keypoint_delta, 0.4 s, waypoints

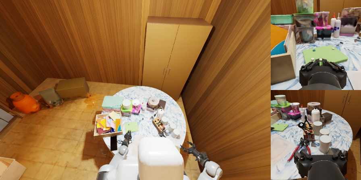R 511 1135 342, -28 59 76, 93 -3 37, 89. L -55 1315 548, 17 36 92, 98 0 -18, 12. Camera 1334, 1 72 69, 100 -1 0

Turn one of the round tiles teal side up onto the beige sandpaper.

L505462506491536483503531484
